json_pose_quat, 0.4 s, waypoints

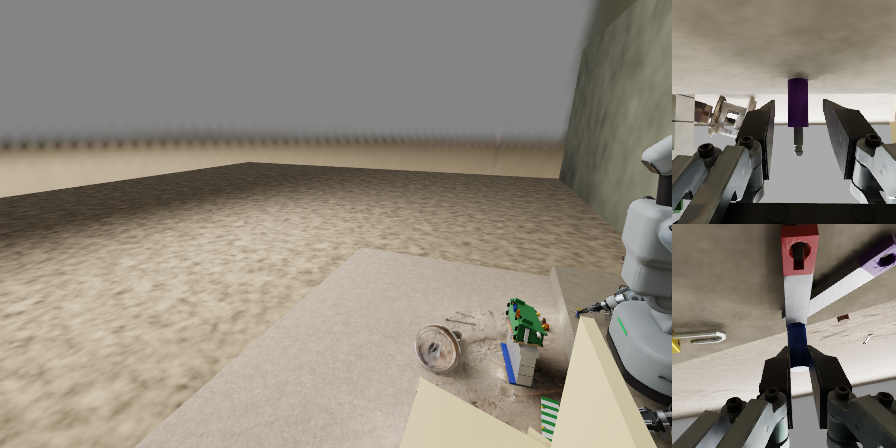R 115 -438 141, 77 -16 -62, 31 94 13, 13. L 105 421 125, 87 4 -49, -4 100 0, 32. Camera 602 1836 1219, 44 -86 -28, -89 -45 0
{"right": {"position": [0.115, -0.438, 0.141], "rotation": [0.435, 0.171, 0.884, -0.008], "gripper": 0.013}, "left": {"position": [0.105, 0.421, 0.125], "rotation": [0.503, -0.020, 0.864, 0.010], "gripper": 0.032}}

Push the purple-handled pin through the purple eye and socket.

{"right": {"position": [0.115, -0.438, 0.140], "rotation": [0.437, 0.171, 0.883, -0.008], "gripper": 0.000}, "left": {"position": [0.106, 0.420, 0.123], "rotation": [0.501, -0.016, 0.865, 0.009], "gripper": 0.031}}
